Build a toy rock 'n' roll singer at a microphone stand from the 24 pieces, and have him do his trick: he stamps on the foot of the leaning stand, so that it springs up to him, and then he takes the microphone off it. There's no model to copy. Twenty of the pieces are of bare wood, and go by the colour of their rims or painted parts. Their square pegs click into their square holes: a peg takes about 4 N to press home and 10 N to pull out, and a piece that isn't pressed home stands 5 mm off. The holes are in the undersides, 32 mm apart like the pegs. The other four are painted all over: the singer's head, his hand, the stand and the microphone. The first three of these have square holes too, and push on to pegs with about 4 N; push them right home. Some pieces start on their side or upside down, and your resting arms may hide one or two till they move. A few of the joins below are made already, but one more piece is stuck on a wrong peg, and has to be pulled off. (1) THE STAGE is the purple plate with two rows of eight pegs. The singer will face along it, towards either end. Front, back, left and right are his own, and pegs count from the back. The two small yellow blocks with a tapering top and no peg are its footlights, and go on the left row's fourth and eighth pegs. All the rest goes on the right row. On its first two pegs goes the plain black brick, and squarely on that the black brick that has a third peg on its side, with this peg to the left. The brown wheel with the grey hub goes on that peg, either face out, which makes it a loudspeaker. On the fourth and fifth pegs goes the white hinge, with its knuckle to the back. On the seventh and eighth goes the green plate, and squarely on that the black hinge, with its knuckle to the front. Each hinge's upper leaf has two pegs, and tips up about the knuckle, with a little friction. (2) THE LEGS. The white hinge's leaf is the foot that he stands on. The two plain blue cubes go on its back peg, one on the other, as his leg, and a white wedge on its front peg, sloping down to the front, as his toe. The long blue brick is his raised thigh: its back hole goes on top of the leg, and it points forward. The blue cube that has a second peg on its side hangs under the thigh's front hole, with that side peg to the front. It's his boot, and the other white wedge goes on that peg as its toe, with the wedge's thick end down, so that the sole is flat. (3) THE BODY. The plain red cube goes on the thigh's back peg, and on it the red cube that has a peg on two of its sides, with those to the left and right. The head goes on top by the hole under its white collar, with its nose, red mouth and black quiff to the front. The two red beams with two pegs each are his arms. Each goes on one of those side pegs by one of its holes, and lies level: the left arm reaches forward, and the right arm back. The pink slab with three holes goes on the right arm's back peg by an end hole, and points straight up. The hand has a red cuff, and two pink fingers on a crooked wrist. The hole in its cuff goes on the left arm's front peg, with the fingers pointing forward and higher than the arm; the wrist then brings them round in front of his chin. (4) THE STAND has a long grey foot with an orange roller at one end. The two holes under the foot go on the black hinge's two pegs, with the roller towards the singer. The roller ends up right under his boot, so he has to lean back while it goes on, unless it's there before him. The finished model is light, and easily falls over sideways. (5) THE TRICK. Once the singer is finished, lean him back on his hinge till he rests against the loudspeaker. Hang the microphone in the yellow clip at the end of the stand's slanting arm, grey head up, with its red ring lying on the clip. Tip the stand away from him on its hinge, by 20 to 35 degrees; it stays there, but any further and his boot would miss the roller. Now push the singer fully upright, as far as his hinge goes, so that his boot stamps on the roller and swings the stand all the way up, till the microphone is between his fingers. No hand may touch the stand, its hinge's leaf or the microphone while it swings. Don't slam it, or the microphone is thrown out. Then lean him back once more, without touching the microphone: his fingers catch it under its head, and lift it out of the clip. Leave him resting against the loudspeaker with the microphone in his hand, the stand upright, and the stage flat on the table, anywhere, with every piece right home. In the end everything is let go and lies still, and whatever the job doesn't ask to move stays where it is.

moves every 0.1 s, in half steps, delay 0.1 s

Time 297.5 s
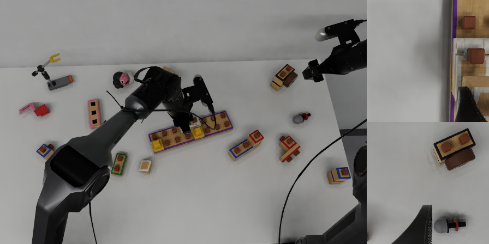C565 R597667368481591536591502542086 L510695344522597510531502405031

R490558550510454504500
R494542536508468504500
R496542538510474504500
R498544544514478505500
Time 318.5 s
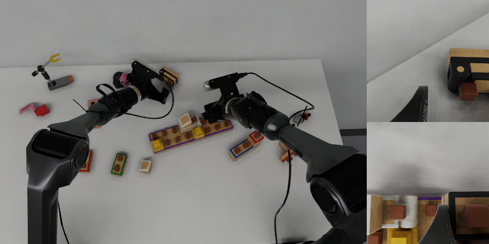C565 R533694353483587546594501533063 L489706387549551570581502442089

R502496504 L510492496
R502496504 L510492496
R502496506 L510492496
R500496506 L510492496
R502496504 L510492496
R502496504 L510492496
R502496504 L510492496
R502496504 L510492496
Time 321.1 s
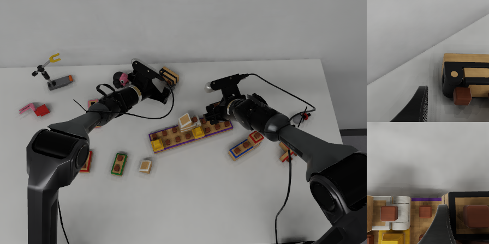C565 R535696353483586547594500533063 L490705387551550570580501441089

hold
hold
hold
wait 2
R494506492494500498490
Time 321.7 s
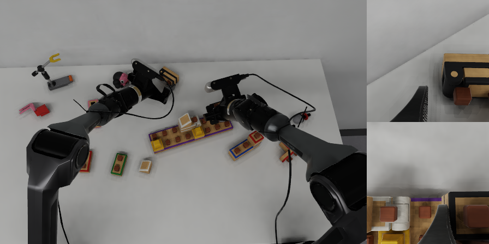C565 R535696353483586547594500533063 L490705387551550570580501441089

R491508484492498498490
R493508484492500498490
R493508486492500500490
R502512490492502498490
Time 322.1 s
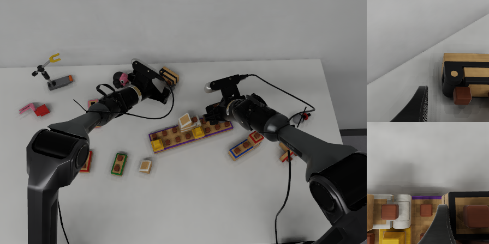C565 R535696353484587547594500533063 L490705387551550570580501441089

R512518493492502498490
R517536487488504495490
R519554479484502491490
R521564471481502489490
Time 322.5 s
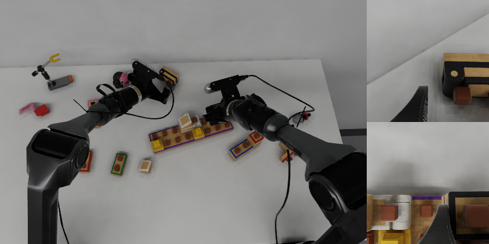C565 R535698352484588545595500532063 L490705387551550570580501441089

R526572463479502487490
R526570465479502487490
R524566465479502489490
R524562465481502489490
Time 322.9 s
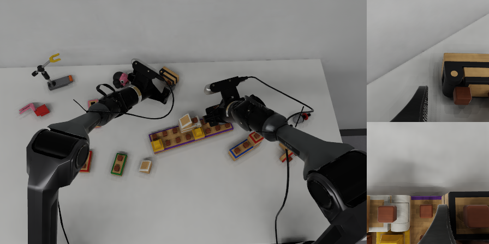C565 R535699352484588545595501532063 L490705387551550570580501441089

R524558467481500489490
R517546475484500491490
R515532483488500493490
R504514494496500498490
R496496506504498502490
R498498506
R498500504
R498500504
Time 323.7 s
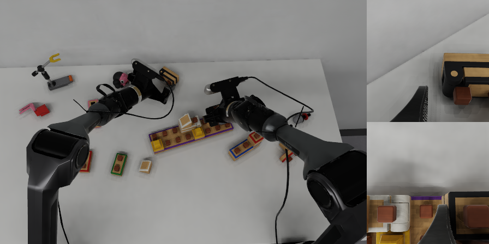C565 R535699353484587546595501532063 L490705387551550570580501441089

hold
hold
hold
hold
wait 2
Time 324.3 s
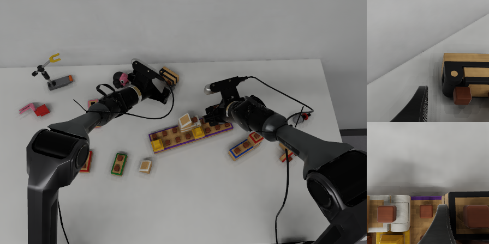C565 R535699353484587546595501532063 L490705387551550570580501441089

hold
hold
L509512512500500502500
L521524527498500504500
R500500500500500500520 L528532539
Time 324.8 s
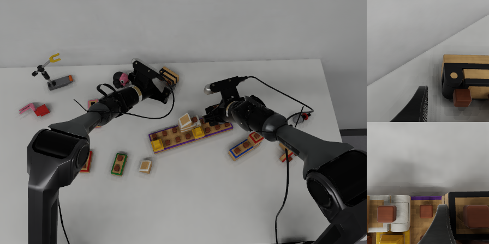C565 R535699353483587546595501533063 L492705388552549570580501440089

R500500500500500500520 L528538541
R500500500500500500512 L517530529
R500488490 L503518516
R501476484 L496510510
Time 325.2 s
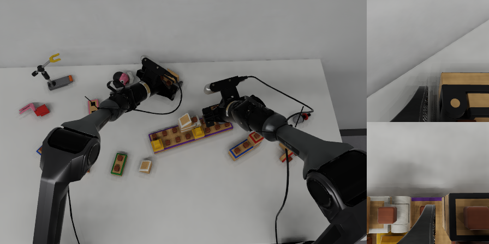C565 R534699353483587547594501533081 L497710393552550569579501439089

R501470480 L494506508
R501472476 L494508508
R501482478 L492508506
R501486478 L492508506
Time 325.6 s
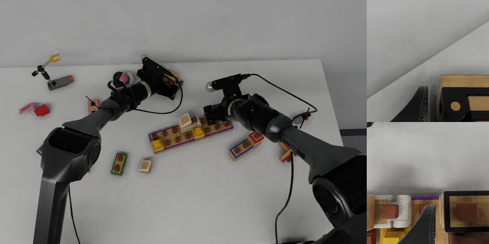C565 R535694352483586548595501532081 L497710393552550569580501439089

R505488478 L492508506
R507488478 L494508506
R507488480 L494508506
R505492484 L496506506500498502500
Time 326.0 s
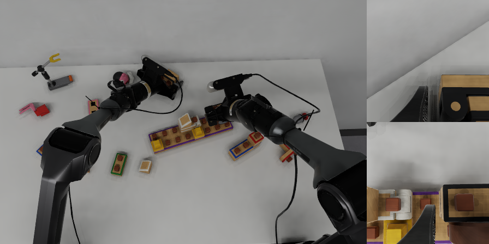C565 R536692351483586548595501532081 L497710393552550569580501439089

R503496486 L498506506500498500500
R501500488 L498506504
R501500488 L498506506
R503500488 L498504504
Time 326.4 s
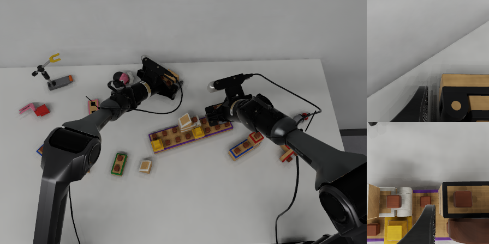C565 R536691350483586548595501532081 L497710393552550569580500440089

R503500488 L498504504
R503500488 L498504504
R500500490 L498504504
R500500490 L500504504
R500500490 L498504504
R500500490 L498504504
R500500490 L498504504
R500500492 L498504504
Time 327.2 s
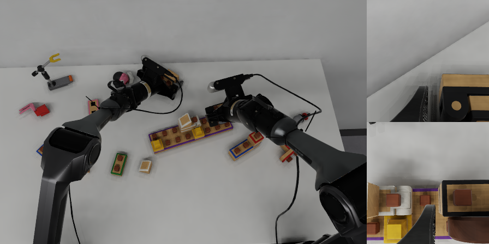C565 R536691350483587547595501532081 L497710393552550569580500440089

R500500494 L498504504
R498500494 L498504504
R498500496 L498504504
R498500496 L498504504
L498504504
L498504504
L498502504
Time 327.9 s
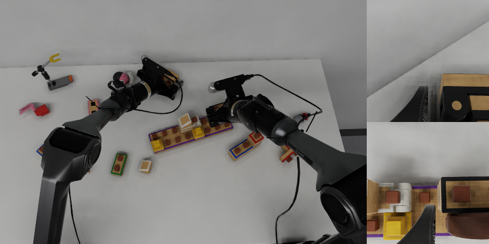C565 R536691349484587547595501532081 L497710393552550569580500440089

hold
hold
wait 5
L498502500500500502463
L500502500500500500463
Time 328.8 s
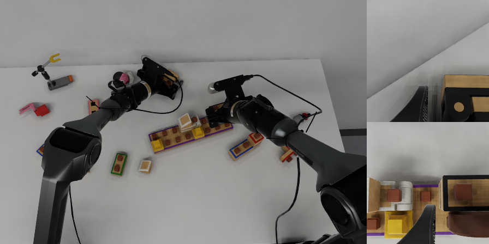C565 R536691349484587546595501532081 L497710394552550570580501440075

L500502500500500500477
L500500500500500500489
L500500500500500500489
L500500500500500500489
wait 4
R510488494 L498480500
R521476487500502500500 L496460500502498500490
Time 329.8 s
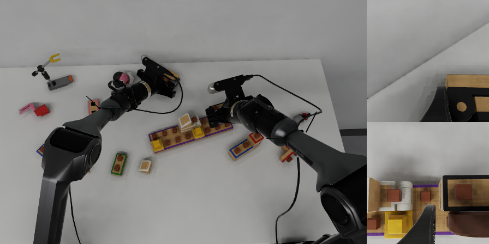C565 R536691349483587546595501532081 L496710394552550569580500440063

R541466474498504498496 L488446501502496500490
R558464467498504496500 L482436503502494500490
R572464463496506494500 L480436503502494498490
R553476475498504494500 L482456501
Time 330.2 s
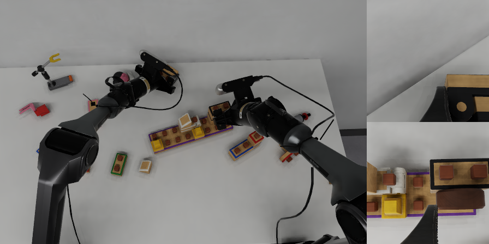C565 R543684343485587546595500530078 L496702394550549571581502441063

R555484473496504494495 L466458500498486496490
R564486467496504494495 L448452501494476492490
R576486462494506494500 L434442503494470490490
R557490473496504496500 L448452503496476490490
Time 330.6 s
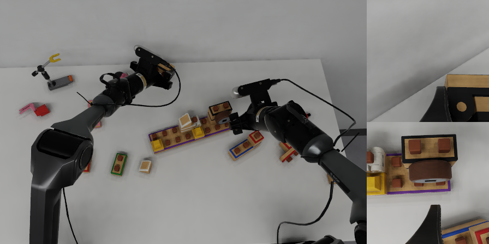C565 R553681338489589545596498528074 L490696394545550574586499449063

R555494471496504494500 L448456499496474490490
R564498463496504494500 L442460493494472490490
R574498456494506494500 L434458491492470490490
R556498469496504496500 L448464493496478492490
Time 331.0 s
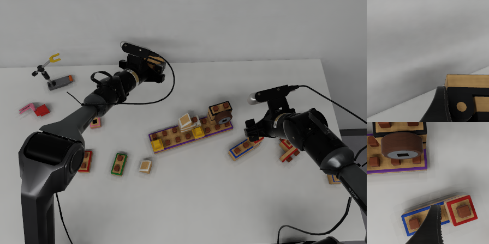C565 R563680331493590543597496525074 L482690394536550579592494462063

R554502467494504496492 L448468491496478492490
R558504459494504494492 L447470485494476494490
R569506449492506494500 L439470483494472494490
R552504462494504496500 L451474488496480496490
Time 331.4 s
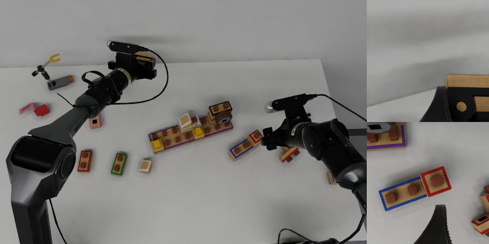C565 R572680325496591541597494522066 L474685392528551581596489474063

R550506462494504496500 L451478486494480494490
R556510457492506496500 L449480482492478494490
R565512447490508496500 L441480475490474492490
R548510460492504498500 L453482482494478492490
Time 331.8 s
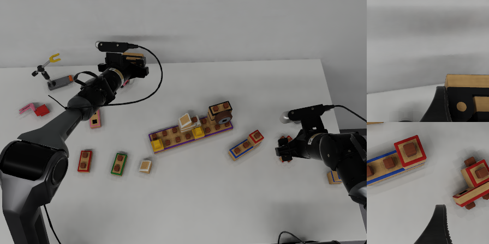C565 R581681317499593538598493519066 L467683389520553582598486486063

R546512458492504498492 L455486480492478490490
R552514454490506498492 L453490476490476490490
R563516445488508497500 L445490469488474489490
R546512458492506500500 L455490478490480492490
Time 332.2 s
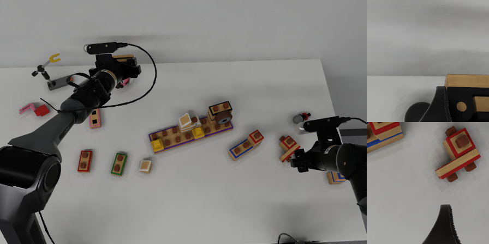C565 R590682310502594533599493515059 L460682386512557581598481499063

R550512462492506502500 L457494474490480492490
R560512463490506504500 L456496468488478489490
R568514459488508503500 L450498462488474489490
R574516470490506506500 L448498459486474489490
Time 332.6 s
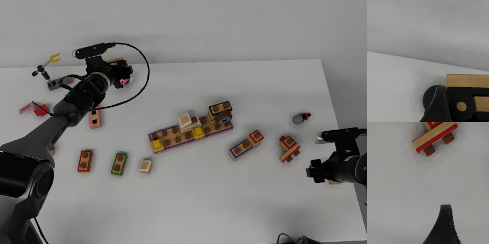C565 R599684303502596529599494511059 L454682381505562579596476512063

R579518484492506508500 L452500460486474489490
R586514494496506508500 L454502458486476489490
R562506501498504506500 L467502468490482494490
R548526510 L466504462488480491490
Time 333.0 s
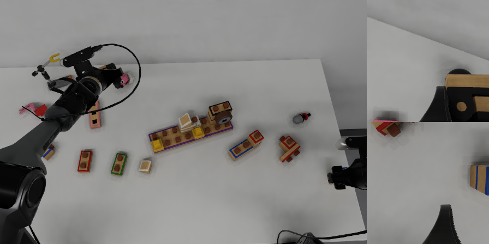C565 R611687300500597525600499507059 L447683375498567574593473527063

R539550520500502504500 L462508454485476487490
R537554522 L464508456485476487490
R527536515 L463514446481474485490
R514518507 L463518436479472483490
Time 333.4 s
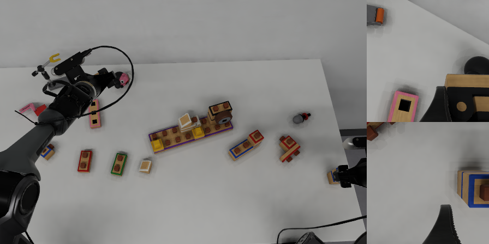C565 R616693303498597525600501506059 L442685368494574567586470541063

R508510502 L464522426475470481490
R506508500 L468526422473468481490
R506508500 L476526421471470479490
R506506498 L482528419471470479490
